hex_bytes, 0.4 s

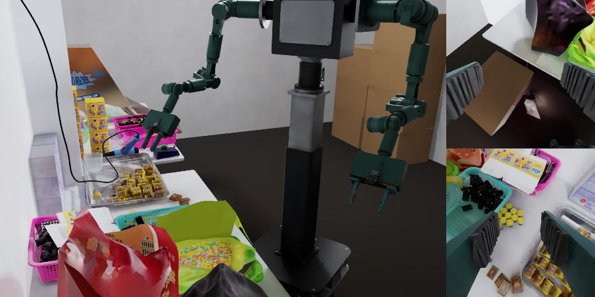R -321 596 1652, -40 73 -55, -83 -3 56, 43. L 435 587 1107, -43 68 -59, -81 0 59, 80. Base. Camera 909, 0 34 94, 100 0 0

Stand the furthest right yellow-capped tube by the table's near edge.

7C87A08FE8556CE75883B800800800800800800000800800800
